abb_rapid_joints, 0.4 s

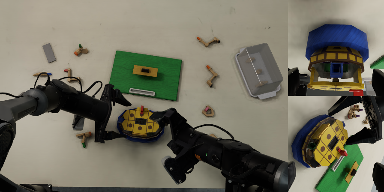R joints 59 67 -23 -39 4 -38, 163 -47 145, 42 59 -69, 55 44 71, 99. L joints -19 103 -39 -72 47 -42, 214 63 61, -9 -69 -72, 99 -12 -1, 90. Camera 7 -7 865, 33 1 -94, 0 -100 -1
T_ROB_R: MoveAbsJ [58.6,66.7,-23.4,-39.3,3.8,-38.3], vmax, fine, tool0;
T_ROB_R: g_MoveTo 98.9;
T_ROB_L: MoveAbsJ [-19.0,102.9,-39.1,-72.0,47.5,-41.7], vmax, fine, tool0;
T_ROB_L: g_MoveTo 90.0;

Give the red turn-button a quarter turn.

T_ROB_R: g_MoveTo 99.5;
T_ROB_L: MoveAbsJ [-18.7,102.6,-38.8,-72.5,48.2,-41.1], vmax, fine, tool0;
T_ROB_L: g_MoveTo 89.8;
